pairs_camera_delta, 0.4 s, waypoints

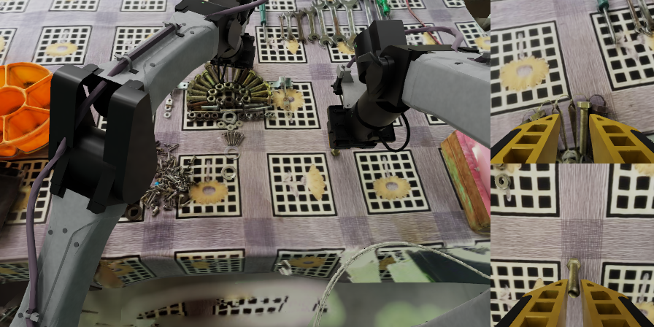R 183 -43 584, -4 25 97, 100 -4 5, 10. L -25 -239 692, 8 -16 98, 99 15 -5, 26. Camera 546, 3 -47 -88

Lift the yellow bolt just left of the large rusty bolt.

R: grip=-10 | L: position x=+4 y=+15 z=+13 rotation rx=-1.7 ry=-0.2 rz=+0.9 grip=-1
